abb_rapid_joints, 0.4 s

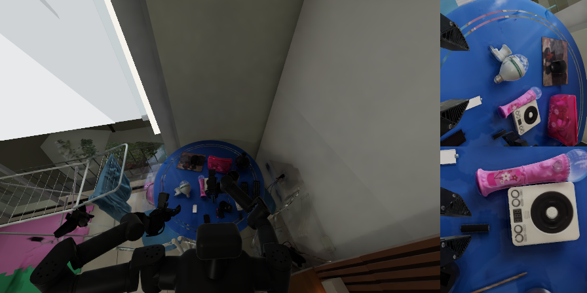R joints -57 -4 56 -62 -130 48 -89, 477 33 70, 10 0 -100, 5 -100 0, 27. L joints -55 107 -66 -155 114 23 43, 340 269 226, 64 -11 -76, -17 -99 0, 69. Camera -54 -2 1260, 65 0 -76, 2 -100 2
T_ROB_R: MoveAbsJ [-57.1,-4.3,55.6,-62.3,-129.6,47.6,-89.5], vmax, fine, tool0;
T_ROB_R: g_MoveTo 27.3;
T_ROB_L: MoveAbsJ [-54.8,107.1,-66.3,-154.7,113.9,22.9,42.7], vmax, fine, tool0;
T_ROB_L: g_MoveTo 69.1;

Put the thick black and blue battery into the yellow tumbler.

T_ROB_R: MoveAbsJ [-57.0,-4.0,56.1,-60.9,-128.0,47.8,-87.2], vmax, fine, tool0;
T_ROB_R: g_MoveTo 26.9;
T_ROB_L: g_MoveTo 69.6;
